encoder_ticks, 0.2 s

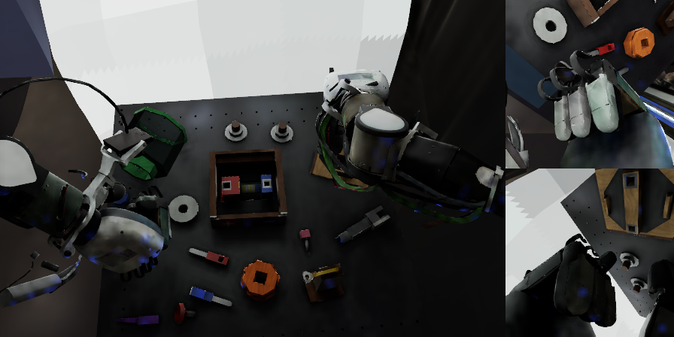R joints -12 -82 76 -66 -56 21, 557 -137 84, 21 52 -83, -93 36 -1, 41, tips 40 104 67, 42 37 74, 23 74 2, 36 73 -13, 47 71 -29. L joints 14 -56 78 135 -77 46, 459 183 91, 54 12 -83, -56 -69 -46, 52, tips 34 -111 79, 31 -31 82, 25 -73 17, 41 -70 5, 56 -67 -8. Camera 160 47 690, 50 -6 -86, -13 -99 0
1914,1115,2912,1294,1414,2284,41,40,104,67,42,37,74,23,74,2,36,73,-13,47,71,-29,2210,1411,2933,3588,1169,2566,52,34,-111,79,31,-31,82,25,-73,17,41,-70,5,56,-67,-8

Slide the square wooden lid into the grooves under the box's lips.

1901,1134,2924,1295,1432,2303,39,40,104,67,42,38,74,23,74,2,36,73,-13,47,71,-29,2209,1412,2932,3588,1169,2566,49,34,-111,79,31,-31,82,25,-73,17,41,-70,5,56,-67,-8
